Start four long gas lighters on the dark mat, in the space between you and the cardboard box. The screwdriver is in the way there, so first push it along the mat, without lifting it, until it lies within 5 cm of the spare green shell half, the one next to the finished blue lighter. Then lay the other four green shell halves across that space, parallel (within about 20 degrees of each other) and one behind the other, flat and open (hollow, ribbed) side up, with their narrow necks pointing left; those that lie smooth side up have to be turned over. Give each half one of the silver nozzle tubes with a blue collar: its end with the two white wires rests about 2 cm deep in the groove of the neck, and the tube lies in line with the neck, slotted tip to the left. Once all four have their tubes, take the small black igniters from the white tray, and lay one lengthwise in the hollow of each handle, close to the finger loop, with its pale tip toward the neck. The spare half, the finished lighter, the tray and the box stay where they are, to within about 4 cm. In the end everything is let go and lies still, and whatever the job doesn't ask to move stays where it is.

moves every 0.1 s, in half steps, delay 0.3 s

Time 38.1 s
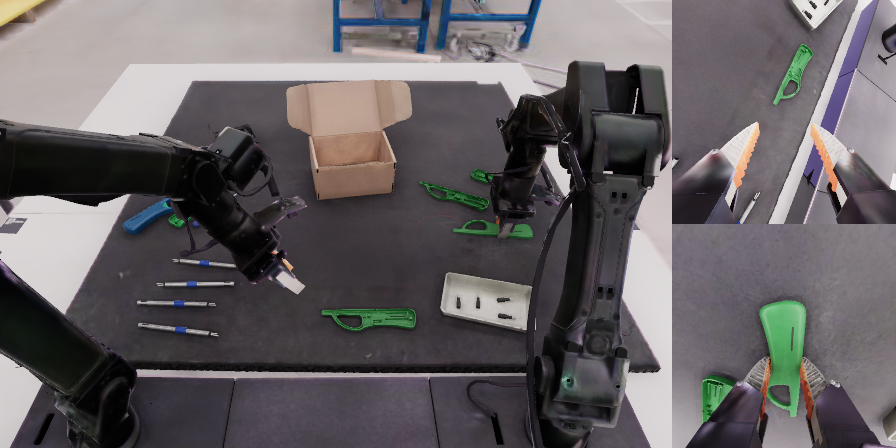C543 R582652407501600500487500401031 L483625355560580496540466415056

R498462494 L540456522457480465500
R497434492 L539454520456480464500
R496408495 L539454523454482465500
R492388499506490511490 L538454526453482463500
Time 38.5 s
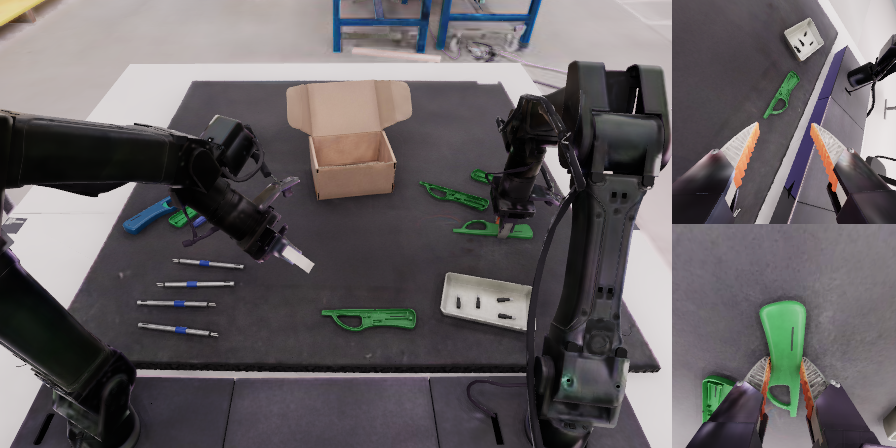C543 R582652406501600499487499401031 L487619358573568492541446427056

R488374497512478521490 L540452527451484464500
R472370487518468532490 L537452527451486464500
R464372483521462537490 L538450529451488464500
R452384474524460540490 L536450530450490466500
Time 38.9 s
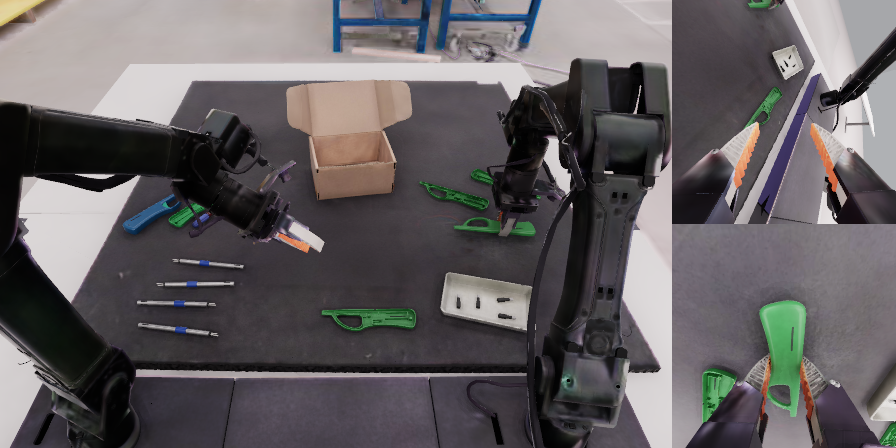C543 R580646404497600495489495401031 L491613361584552487537426443056

R440400463524456540490 L536450530450492466500
R430418453522456541490 L536450530450494466505
R428424455525456541490 L538450529450496466505
R428424457531458542490 L539458523447498465500
